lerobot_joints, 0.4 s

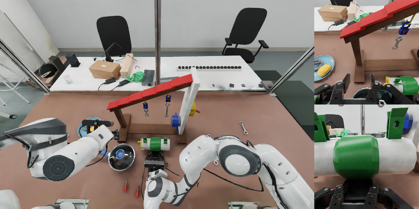R joints 34 67 47 -107 -124 78 146, 368 14 18, 95 -6 -29, -6 -100 0, 41. L joints -44 -34 -1 -158 51 146 -81, 371 249 323, 67 -3 -74, -5 -100 -1, 45. Camera 69 1 930, 63 0 -78, 0 -100 0
{"right_j1.pos": 34.1, "right_j2.pos": 66.9, "right_j3.pos": 46.6, "right_j4.pos": -106.6, "right_j5.pos": -124.3, "right_j6.pos": 77.6, "right_j7.pos": 146.2, "right_grip.pos": 48, "left_j1.pos": -43.7, "left_j2.pos": -34.0, "left_j3.pos": -0.7, "left_j4.pos": -158.1, "left_j5.pos": 51.4, "left_j6.pos": 145.7, "left_j7.pos": -80.5, "left_grip.pos": 53}

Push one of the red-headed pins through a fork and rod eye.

{"right_j1.pos": 33.1, "right_j2.pos": 65.2, "right_j3.pos": 48.1, "right_j4.pos": -108.2, "right_j5.pos": -123.4, "right_j6.pos": 76.5, "right_j7.pos": 145.6, "right_grip.pos": 1, "left_j1.pos": -45.7, "left_j2.pos": -33.2, "left_j3.pos": -5.7, "left_j4.pos": -162.9, "left_j5.pos": 49.8, "left_j6.pos": 146.0, "left_j7.pos": -88.8, "left_grip.pos": 53}
